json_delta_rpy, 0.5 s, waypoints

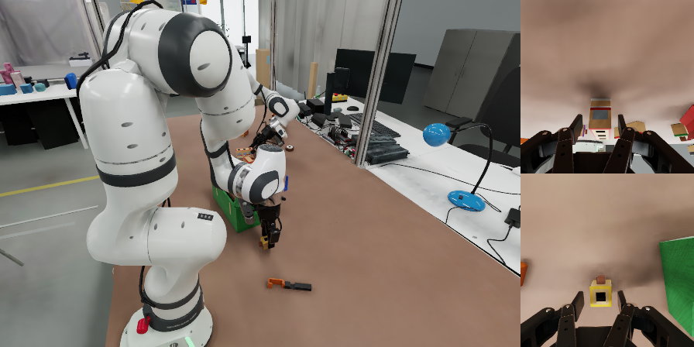R 308 -347 42, -1 -1 -100, 3 100 -2, 56. L 486 323 39, -70 12 -71, -17 -99 0, 56. Camera 53 -936 716, 30 79 -53, 93 -36 0

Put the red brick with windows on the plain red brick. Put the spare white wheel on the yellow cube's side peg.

{"right": {"position": {"x": 1.5, "y": 1.2, "z": -4.0}, "rotation": {"roll": 0.5, "pitch": -0.8, "yaw": 0.7}}, "left": {"position": {"x": 0.3, "y": -0.1, "z": 0.2}}}
